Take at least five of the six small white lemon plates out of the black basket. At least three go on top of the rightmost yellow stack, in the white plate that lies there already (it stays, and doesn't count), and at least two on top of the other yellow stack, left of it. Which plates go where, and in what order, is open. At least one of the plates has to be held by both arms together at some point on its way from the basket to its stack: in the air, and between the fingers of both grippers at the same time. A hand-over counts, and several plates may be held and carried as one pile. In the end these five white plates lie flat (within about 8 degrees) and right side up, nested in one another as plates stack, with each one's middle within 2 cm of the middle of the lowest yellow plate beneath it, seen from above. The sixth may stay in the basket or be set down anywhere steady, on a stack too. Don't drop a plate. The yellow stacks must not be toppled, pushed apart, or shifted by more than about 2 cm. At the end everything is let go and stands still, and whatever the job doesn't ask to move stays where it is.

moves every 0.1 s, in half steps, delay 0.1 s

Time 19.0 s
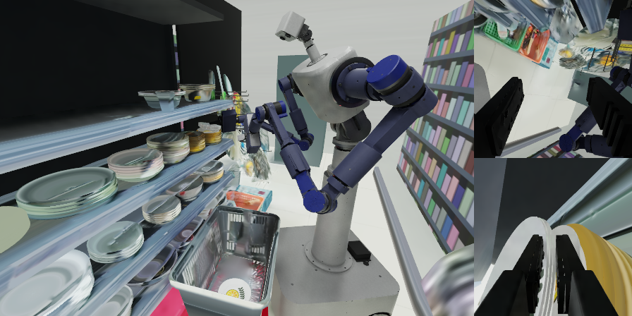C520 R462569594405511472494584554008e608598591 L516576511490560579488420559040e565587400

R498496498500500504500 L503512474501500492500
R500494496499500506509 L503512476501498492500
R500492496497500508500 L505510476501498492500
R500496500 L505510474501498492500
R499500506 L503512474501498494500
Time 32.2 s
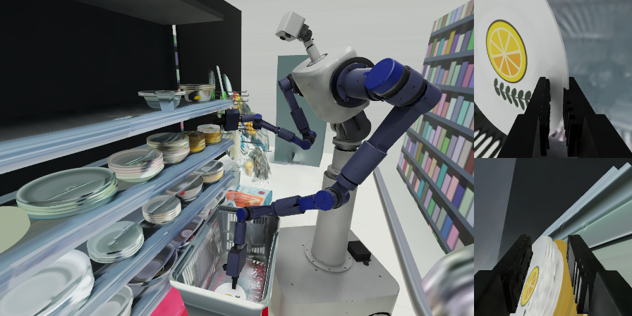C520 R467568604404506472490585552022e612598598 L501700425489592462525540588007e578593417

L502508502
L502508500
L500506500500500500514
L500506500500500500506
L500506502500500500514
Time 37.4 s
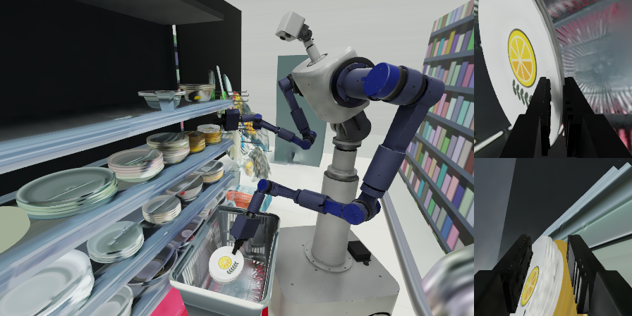C520 R467568604404506472490585552022e612598598 L503659436455581463545556569006e601598404

L546382517494522519495e569500471
L549388509496516518495e565498473
L546400505498512516495e557496476
L540416500498510514495e546496481
L533436495499506510495e536496486
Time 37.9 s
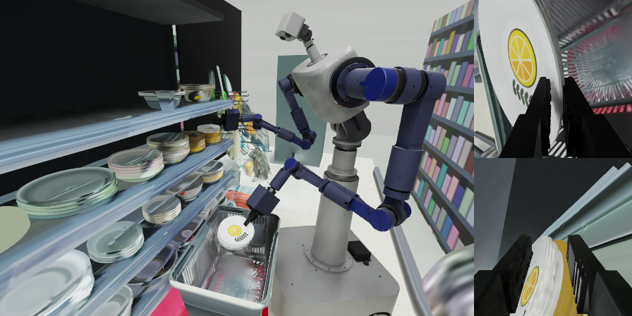C520 R467568604404506472490585552022e612598598 L514631438437571469545566560006e615598398

L521462496e521498492
L506486499e506498497
hold
hold
hold
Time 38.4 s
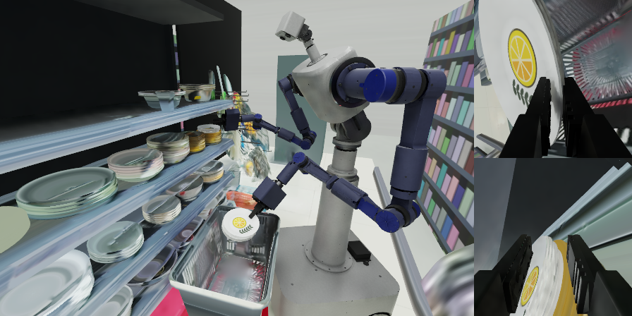C520 R467568604404506472490585552022e612598598 L517626438436570469545567560006e618598398

hold
L491494513500506504495e498500502
L469478549499520508495e487502513
L442452594497536514495e469506529
L423424634493548523495e455506543
L415394668491558531495e446504552
L424372685486564539495e439502558
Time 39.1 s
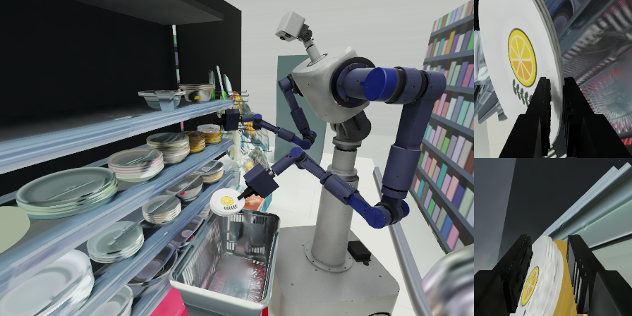C520 R467568604404506472490585552022e612598598 L502611466418557493551578537006e611599405

L437350694483564544495e437498562
L457342689481560548495e439494562
L481344675481554548495e444490556
L498362647483544544495e452490549
L508392610488532537495e464490536
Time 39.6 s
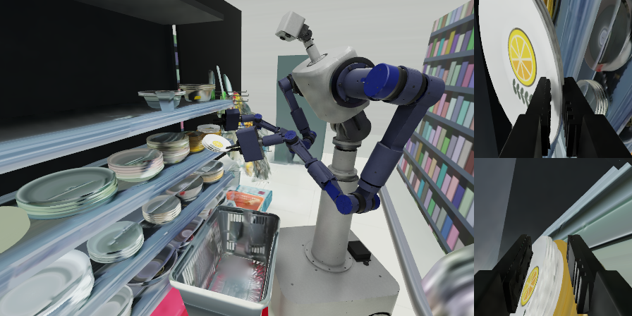C520 R467568604404506472490585552022e612598598 L492572512408522533523597499006e597598418

L509434563493518523495e478494522
L503474525497506508495e491496511
L500494504
hold
hold
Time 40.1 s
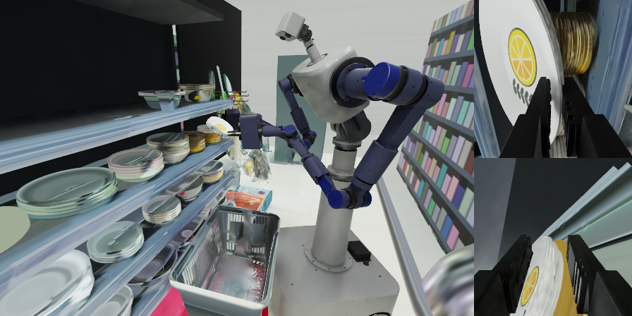C520 R467568604404506472490585552022e612598598 L493565521409514540513599494006e590596423

hold
L481504512e479494506
L434510537498502498495e428480518
L381510558495502493495e376456533
L351494560495500491495e353434542
L360478547499498494495e369428538
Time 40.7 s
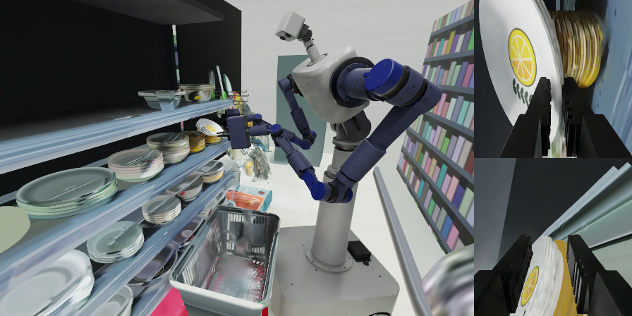C520 R467568604404506472490585552022e612598598 L472568530411520540518598491006e575590427

L407474526500498496495e417446525
L463484510e467476510
L494496503
hold
hold
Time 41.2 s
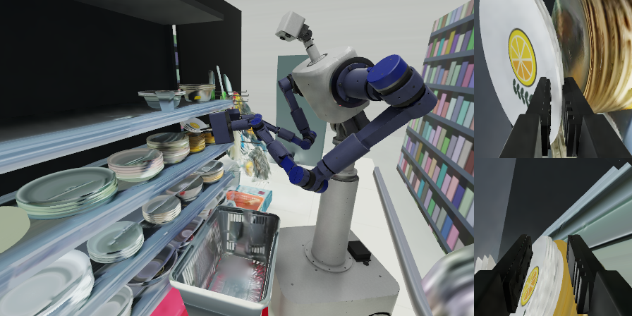C520 R467568604404506472490585552022e612598598 L460565534411522539521597491006e560581433

hold
L492504503498500496495
L485508506497500492495
L483510506495500489495
L485510506495500489495
L485510506495500489495
L485512506495500489495
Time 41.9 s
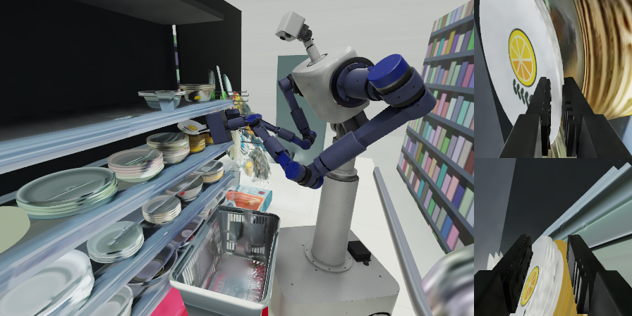C520 R467568604404506472490585552022e612598598 L456568535413532538529595488006e557578435

L489506505497500494495
L494504501
L498502500500500498509e491494493
Le491494493
hold
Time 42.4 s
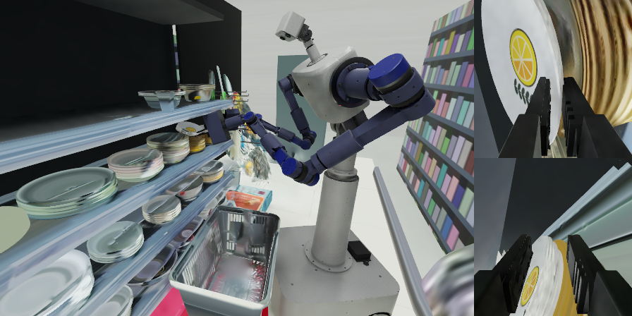C520 R467568604404506472490585552022e612598598 L454569536414535537533594487008e555576436

hold
hold
hold
L500500500500500502514
L500498502502500504500
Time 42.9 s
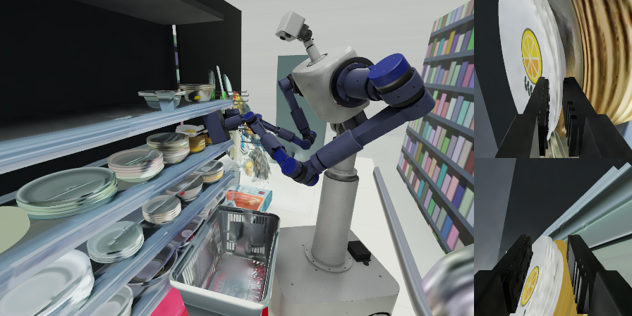C520 R467568604404506472490585552022e612598598 L454568536414534537532594487015e555576436

L498492502503500508508
L496490500505500513500
L500494500505500511500
L504498498501500506500
L511498495502500504500
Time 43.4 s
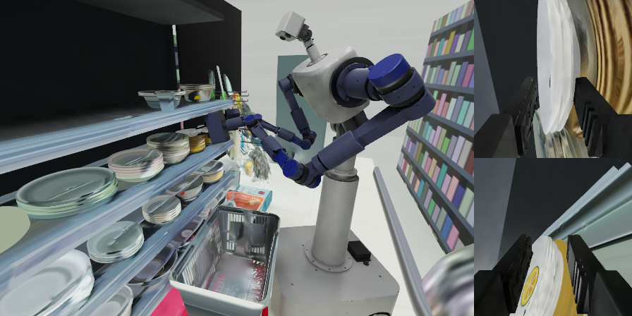C520 R467568604404506472490585552022e612598598 L454566536412527538525596489022e556578434

L517496494504502504500
L521498492502500504500
L521496490502500504500
L513498495
L513498495
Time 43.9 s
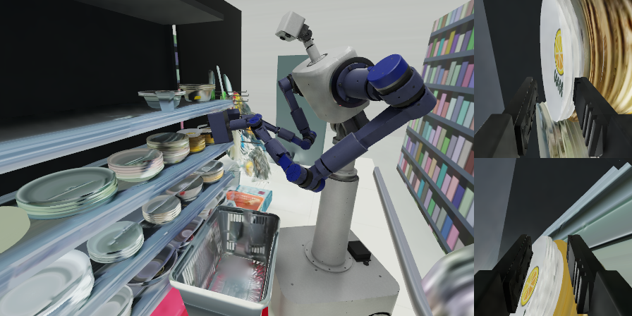C520 R467568604404506472490585552022e612598598 L459565534411524539522597491022e559580432

L517492494502500504500
L515494494
L515492494
L519484494
L521482492
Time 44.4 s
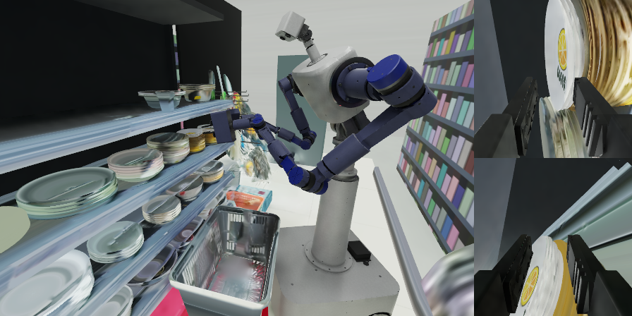C520 R467568604404506472490585552022e612598598 L463562532411522539520598492022e560582430

L521484492
L519484492
L519484492
L513492495
L504498500
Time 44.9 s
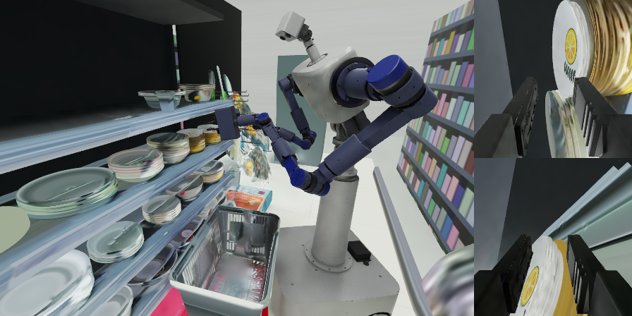C520 R467568604404506472490585552022e612598598 L467558530411522539520598492022e561583429

hold
hold
hold
hold
hold
